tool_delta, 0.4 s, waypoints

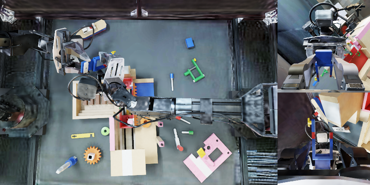R -123 525 157, -57 47 68, -26 68 -69, 60. L -162 493 144, 89 -13 -44, -24 69 -69, 33. Camera 699, 0 99 12, 100 0 0

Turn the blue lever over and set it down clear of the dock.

R497497496500499501501 L500500500500500500467
